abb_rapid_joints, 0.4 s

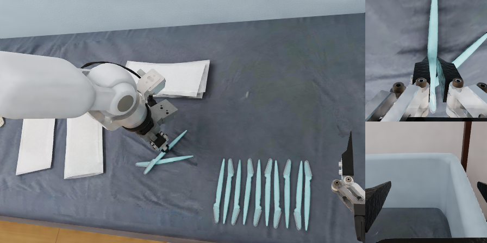R joints -111 81 39 124 15 18 -4, 373 -273 373, 100 3 3, 3 -100 -3, 97. L joints -16 -75 114 -59 -115 33 -1, 483 178 12, 0 0 -100, -60 -80 0, 10. Camera 149 -199 858, 41 34 -84, 16 -94 -30
T_ROB_R: MoveAbsJ [-110.8,81.1,39.4,123.8,15.5,18.0,-4.1], vmax, fine, tool0;
T_ROB_R: g_MoveTo 97.4;
T_ROB_L: MoveAbsJ [-16.1,-75.5,114.3,-59.2,-115.2,32.7,-0.6], vmax, fine, tool0;
T_ROB_L: g_MoveTo 9.9;

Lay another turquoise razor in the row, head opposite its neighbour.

T_ROB_L: MoveAbsJ [-22.1,-75.2,117.0,-66.1,-111.6,32.3,1.7], vmax, fine, tool0;
T_ROB_L: g_MoveTo 0.0;
